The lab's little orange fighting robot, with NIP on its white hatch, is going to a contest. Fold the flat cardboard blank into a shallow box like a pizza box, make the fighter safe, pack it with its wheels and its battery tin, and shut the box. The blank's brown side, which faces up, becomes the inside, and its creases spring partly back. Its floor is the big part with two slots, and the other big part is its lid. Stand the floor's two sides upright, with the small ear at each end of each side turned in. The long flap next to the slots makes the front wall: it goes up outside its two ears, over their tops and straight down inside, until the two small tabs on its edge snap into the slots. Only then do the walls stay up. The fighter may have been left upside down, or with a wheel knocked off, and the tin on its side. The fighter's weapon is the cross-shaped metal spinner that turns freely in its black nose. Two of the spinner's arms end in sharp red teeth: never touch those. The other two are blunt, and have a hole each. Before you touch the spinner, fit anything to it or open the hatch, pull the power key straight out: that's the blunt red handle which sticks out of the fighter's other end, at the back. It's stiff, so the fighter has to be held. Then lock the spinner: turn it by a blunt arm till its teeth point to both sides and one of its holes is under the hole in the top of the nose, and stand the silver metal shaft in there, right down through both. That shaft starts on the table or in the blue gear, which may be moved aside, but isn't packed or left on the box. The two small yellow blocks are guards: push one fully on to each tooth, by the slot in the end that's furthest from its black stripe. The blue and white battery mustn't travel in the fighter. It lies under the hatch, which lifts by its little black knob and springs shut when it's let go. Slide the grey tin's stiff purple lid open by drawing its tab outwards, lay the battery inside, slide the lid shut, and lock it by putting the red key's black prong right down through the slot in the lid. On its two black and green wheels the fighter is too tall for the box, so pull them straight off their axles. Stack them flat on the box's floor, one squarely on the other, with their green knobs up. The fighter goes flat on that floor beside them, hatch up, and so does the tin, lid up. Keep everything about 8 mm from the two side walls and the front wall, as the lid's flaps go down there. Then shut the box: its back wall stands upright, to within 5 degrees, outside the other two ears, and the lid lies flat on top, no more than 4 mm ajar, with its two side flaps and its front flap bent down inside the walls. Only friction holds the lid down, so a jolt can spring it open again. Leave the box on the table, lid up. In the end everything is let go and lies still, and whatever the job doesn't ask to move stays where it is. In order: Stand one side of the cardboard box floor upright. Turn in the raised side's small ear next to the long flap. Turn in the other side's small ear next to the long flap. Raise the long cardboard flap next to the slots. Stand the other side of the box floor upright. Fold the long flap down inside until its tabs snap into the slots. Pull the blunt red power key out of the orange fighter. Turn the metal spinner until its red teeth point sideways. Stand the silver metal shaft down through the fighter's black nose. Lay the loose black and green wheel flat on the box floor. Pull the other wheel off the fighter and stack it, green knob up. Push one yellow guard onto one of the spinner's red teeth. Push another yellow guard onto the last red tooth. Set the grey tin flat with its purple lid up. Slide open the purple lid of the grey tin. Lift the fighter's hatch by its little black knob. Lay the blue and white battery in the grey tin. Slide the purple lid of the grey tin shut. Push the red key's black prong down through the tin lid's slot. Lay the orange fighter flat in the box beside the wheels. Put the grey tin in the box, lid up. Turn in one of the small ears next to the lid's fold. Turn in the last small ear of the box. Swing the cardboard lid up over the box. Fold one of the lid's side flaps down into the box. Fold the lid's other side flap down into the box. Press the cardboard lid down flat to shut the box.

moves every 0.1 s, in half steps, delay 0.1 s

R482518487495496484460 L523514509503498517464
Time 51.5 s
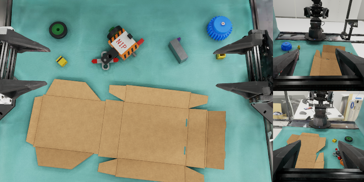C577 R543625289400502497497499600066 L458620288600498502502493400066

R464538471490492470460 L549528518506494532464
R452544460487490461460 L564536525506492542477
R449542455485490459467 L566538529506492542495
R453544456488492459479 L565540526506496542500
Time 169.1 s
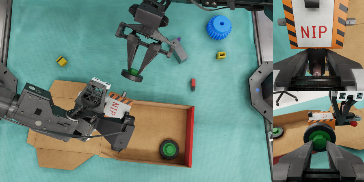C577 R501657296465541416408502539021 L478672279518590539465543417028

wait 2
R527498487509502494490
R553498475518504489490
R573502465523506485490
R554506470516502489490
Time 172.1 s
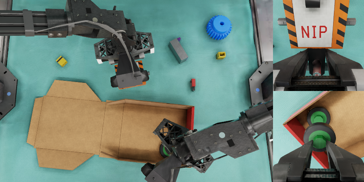C577 R532676250500600499424501565021 L496676312510600500402510482028

R501518496504496498490 L520542517493512500490
R500520497504496498490 L518532516494508498490
R501518496504496498490 L518526513494508498490
R501514496 L516524512494506498490
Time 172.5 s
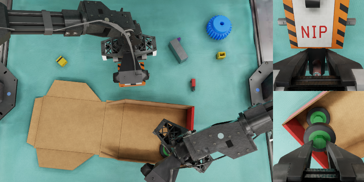C577 R531677250500600499424501565021 L497685315507600497401507490028

R501508496 L513518509494504498490
R501506498 L513512509497504498490
L511510508497504498490
L512508507
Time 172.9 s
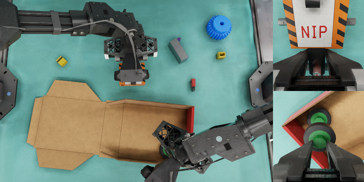C577 R532678249501600500423500563021 L498690317505600495400505495028

L511508508495502496490
L513506509495502496490
L512504507
L509498504
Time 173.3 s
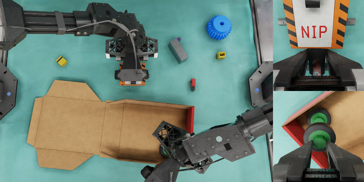C577 R531678249501600500423500563021 L499693318505600494400505498028

L509494502
L509490502
L509490502
L509490502
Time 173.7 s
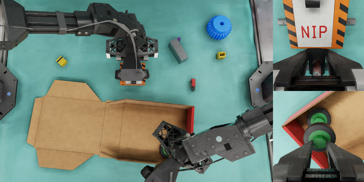C577 R531678249501600500423500563021 L499694318505600494400505498028

L506494502
L504496501
hold
hold
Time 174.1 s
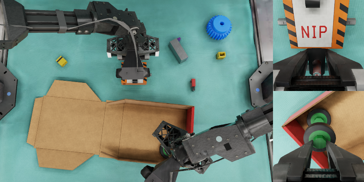C577 R531678249501600500423500563021 L500693318507600493400506497028

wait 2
R495514494 L499514502499500504490
R491526486 L499526502
R489528484 L497530500499498504490
R489524487 L497522500
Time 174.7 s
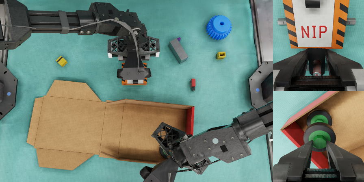C577 R531682248502600501423501563021 L500695318505600493400505497028

R489518492 L497516500
R492516494 L498514499
R494514495 L499512502
R497510498 L497512500
